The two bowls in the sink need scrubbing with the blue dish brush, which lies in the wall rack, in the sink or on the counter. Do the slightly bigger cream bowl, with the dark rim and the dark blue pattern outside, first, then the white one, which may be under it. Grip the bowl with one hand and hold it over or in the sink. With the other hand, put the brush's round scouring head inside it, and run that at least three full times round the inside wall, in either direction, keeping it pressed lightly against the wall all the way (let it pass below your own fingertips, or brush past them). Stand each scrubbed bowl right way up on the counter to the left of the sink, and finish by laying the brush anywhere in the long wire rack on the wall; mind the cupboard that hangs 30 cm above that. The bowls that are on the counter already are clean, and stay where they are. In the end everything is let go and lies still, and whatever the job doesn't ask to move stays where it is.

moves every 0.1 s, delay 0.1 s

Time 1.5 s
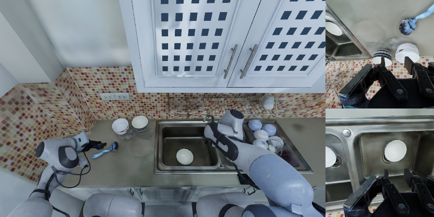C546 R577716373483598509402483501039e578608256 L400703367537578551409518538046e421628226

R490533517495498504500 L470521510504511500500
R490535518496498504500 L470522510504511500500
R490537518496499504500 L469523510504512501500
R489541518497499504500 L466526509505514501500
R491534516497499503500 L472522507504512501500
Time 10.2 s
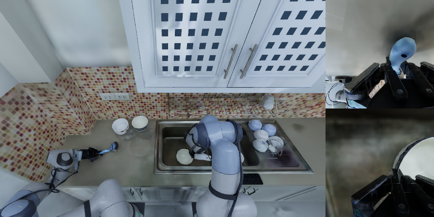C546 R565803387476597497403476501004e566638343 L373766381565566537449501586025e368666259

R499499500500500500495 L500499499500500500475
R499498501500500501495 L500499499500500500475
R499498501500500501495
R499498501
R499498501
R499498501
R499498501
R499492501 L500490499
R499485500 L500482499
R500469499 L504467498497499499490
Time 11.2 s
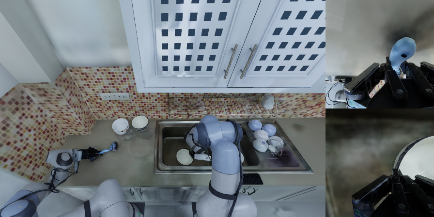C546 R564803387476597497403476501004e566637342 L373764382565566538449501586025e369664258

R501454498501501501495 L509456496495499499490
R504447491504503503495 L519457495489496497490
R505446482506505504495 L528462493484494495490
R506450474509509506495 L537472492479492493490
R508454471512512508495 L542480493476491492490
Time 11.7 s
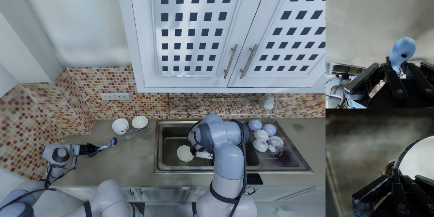C546 R565790388471596505404471504004e568629334 L377750383566567534444513582025e371658257

R510455474514514504495 L545483493475490492490
R512455478514516500495 L546485495474490492490
R510460482511516494495 L548484497474490493490
R507466484509515490495 L548484497474491493490
R503475486505510491495 L536489498481493496490
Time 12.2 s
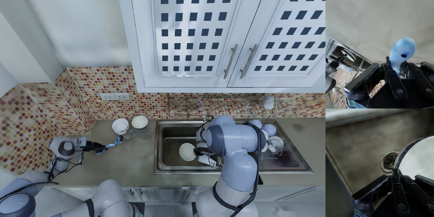C546 R568778383473592528407467519004e572619323 L394743382570568522438543566025e375647262

R502484488502506492495 L535489498481493496490
R503490489501505493495 L537488497480492495490
R504493491501504494495 L531489498484494496490
R504494494500502496495 L535489499483494496490
R505493498500501497495 L539488499482493496490
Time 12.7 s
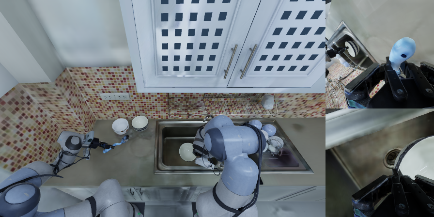C546 R568775380481593532407472524004e570617320 L408738381573568512436560547025e379639268

R506493499 L536489499484493496490
R506493499 L540488499483493496490
R504493499 L542488499481493496490
R502494499 L538489500483494497490
R500496499 L540489500482494497490
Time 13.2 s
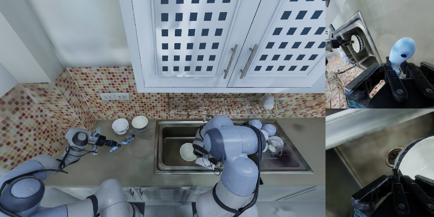C546 R569774380483593532406474524004e569616319 L421734381576565505437571530025e382635272

R499498497 L542489501482493497490
R499500496 L539490500483493497490
R500501496 L541490500483493497490
R500501497 L543490500482492497490
L542490500483493497490
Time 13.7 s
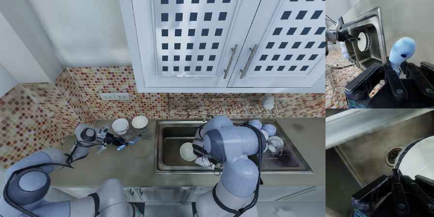C546 R569773380483593532407475525004e569616318 L436730380579562498439579508025e385631277

L544490501482493498490
L545490501482493498490
L543491502483493498490
L544492502483492498490
L545493502483492498490
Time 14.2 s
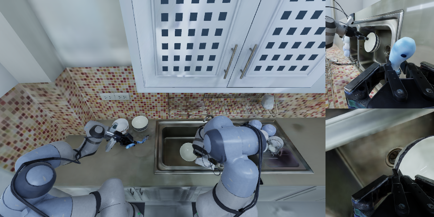C546 R569773380483593532407475525004e569616318 L453726380582557490442580486025e388628283

L543494503484492498490
L545495504484491498490
L547496506483490499490
L545496506484491499490
L546497506483491499490
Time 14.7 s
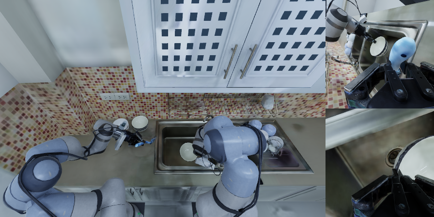C546 R569773380483593532406475525004e569616318 L470723379585551485448577463025e391626289

L547498506483490499490
L545499506484490499490
L546500505484490500490
L547500505483490500490
L544500506484491500490
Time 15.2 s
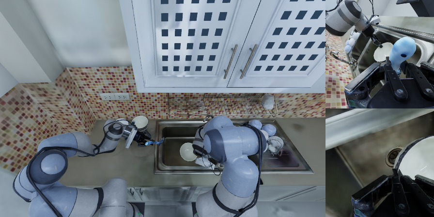C546 R569773380483593532407475525004e569616318 L488721379588544483455566440025e394626297

L545502506484490500490
L546503506483490500490
L542505506484490500490
L543506506484490499490
L545507506483489499490
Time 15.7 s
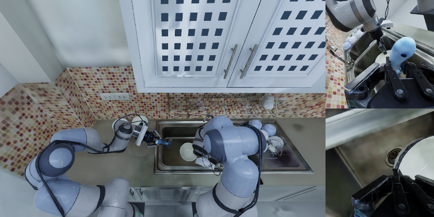C546 R569773380483593532407474525004e569616318 L503721378590540482461554425025e397626304

L541506506484489499490
L543507506483489498490
L546508506482488498490
L540507507484489497490
L543508507483488497490
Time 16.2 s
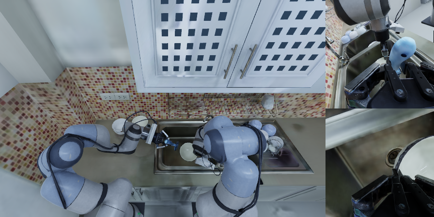C546 R569773380483593532407474525004e569616318 L518723378591538484469536412025e401627313

L545509508481487496490
L539507509484488495490
L540512510484488495490
L541517512484487495490
L532514512487490495490
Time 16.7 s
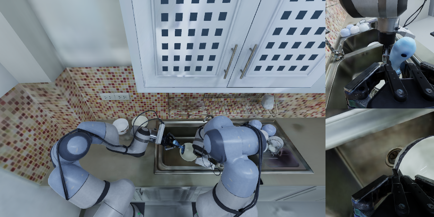C546 R569773380483593532407474525004e569616318 L531728378593536488480518404025e404632323

L528523513490492495490
L522528516493494496490
L518528517495494496490
L516528516497495496490
L515527515499496497490
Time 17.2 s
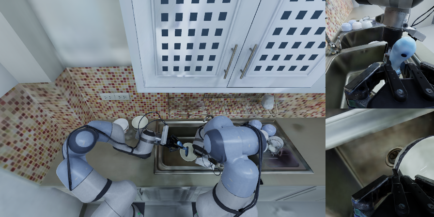C546 R569773380483593532407474525004e569616318 L538736379594533489485510402025e405641332

L513525513500497497490
L511523512500497498490
L510521511500497498490
L509518510
L508517509
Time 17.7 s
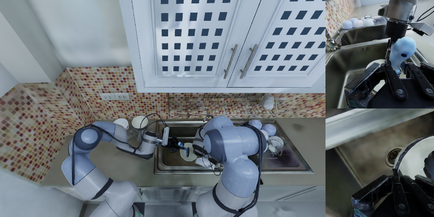C546 R569773380483593532407474525004e569616318 L539742381594531490487508401025e405648338

L508517509
L508517508
L508518508
L508516507
L507513507
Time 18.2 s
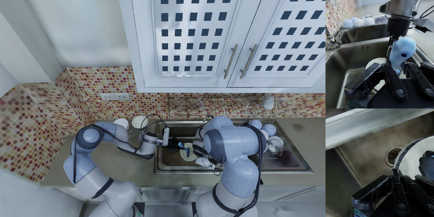C546 R569773380483593532407474525004e569616318 L540745382595531491488508401025e405650340

L507511506
L506510506
L505510505
L505510505
L505508504
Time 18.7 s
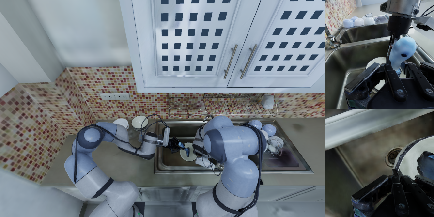C546 R569773380483593532407474525004e569616318 L541746383595531491488509401025e406653341

L504506503
L503502503
L501500502
L499498501
L498498500
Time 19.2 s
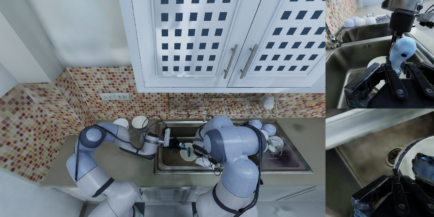C546 R569773380483593532407474525004e569616318 L542748384595530492489509401025e406655342

L498498499
L498499499
L498499499
L498499499
L498499499
L498499499
L498499499
L484502496504502504490
L469506493508504507490
L469506492507504507490
L465505501505504506490
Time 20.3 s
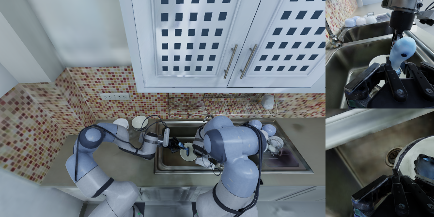C546 R569773380483593532407474525004e569616318 L538748385594533493488514402025e405653341

L464503511503504504490
L472501511501503502490
L491498517
R502501499 L508496524
R503501499 L527496520
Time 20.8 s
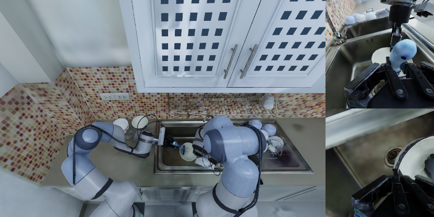C546 R569773380482593532407474524004e569616318 L531748389593535493487516402025e405649338

R502501499 L540497515
L541500510
L544503501
L545504495
L540504493
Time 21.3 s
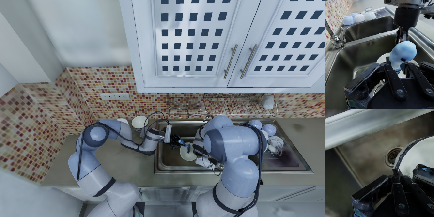C546 R569773380482593532407474525004e569616318 L544747389592539490483517403025e412650343

L537506486497498497490
L534507479497498496490
L520509473498498496490
R498500500 L508510468499498496490
R497500501 L487509472499498496490
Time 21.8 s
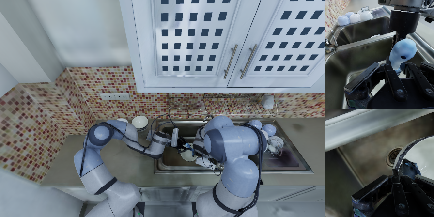C546 R570774379483594531406475525004e569616318 L553750380591540491483516403025e413655346

R496498504 L471508475499499496490
R497497504 L471502484499499496490
R498497504 L466499493499499496490
R500497504 L463496497499500496490
R502497504 L465496499499501497490
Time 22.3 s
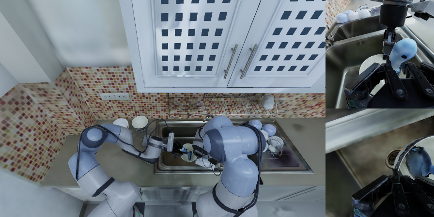C546 R569774379483593531406475524004e568616318 L543752377592538493486515402025e405657343

R502498503 L462496505
R502498501 L459496510
R502499500 L465496509499503501490
R502499499 L475494517499503502490
R502499499 L486492524499503502490
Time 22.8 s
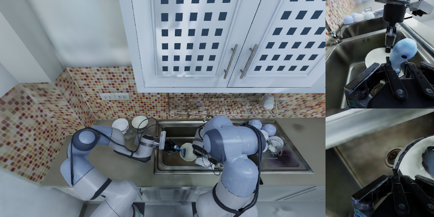C546 R569774380483593532406475524004e568616318 L530750383594535494488517402025e400654338

R502499499 L504491529498503502490
R502499499 L518492532498503502490
L533497523499503502490
R501501498 L543501514499503503490
R500501497 L541503508499502502490
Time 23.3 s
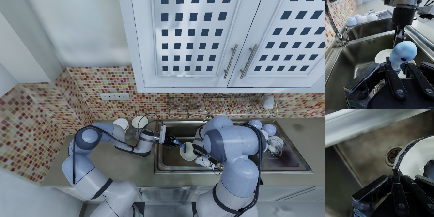C546 R569773380483593532407474525004e569616318 L536746391593535492486517402025e405651340

R499502497 L542506499
R498502497 L542507493
R498501497 L538506492
R498501498 L536506484497498498490
R498501499 L534507477497497497490
